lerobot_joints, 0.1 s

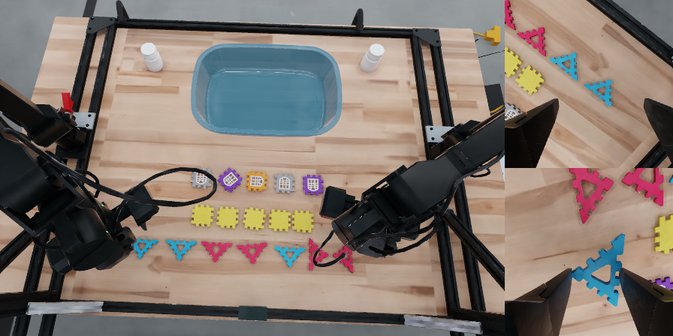R joints 36 100 68 -59 -1 -41, -176 -221 72, 0 1 -100, 23 97 1, 41. L joints -45 90 73 -59 3 5, -247 247 148, -19 -16 -97, -61 79 -1, 79. Camera -308 5 778, 32 1 -95, 4 -100 1
{"right_j1.pos": 36.1, "right_j2.pos": 99.9, "right_j3.pos": 68.2, "right_j4.pos": -59.4, "right_j5.pos": -0.7, "right_j6.pos": -41.1, "right_grip.pos": 52, "left_j1.pos": -45.1, "left_j2.pos": 89.8, "left_j3.pos": 73.4, "left_j4.pos": -59.5, "left_j5.pos": 3.4, "left_j6.pos": 4.9, "left_grip.pos": 99}

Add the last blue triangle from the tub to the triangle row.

{"right_j1.pos": 42.4, "right_j2.pos": 101.4, "right_j3.pos": 67.7, "right_j4.pos": -57.3, "right_j5.pos": -0.9, "right_j6.pos": -40.6, "right_grip.pos": 42, "left_j1.pos": -45.1, "left_j2.pos": 89.8, "left_j3.pos": 73.4, "left_j4.pos": -59.5, "left_j5.pos": 3.4, "left_j6.pos": 4.9, "left_grip.pos": 100}
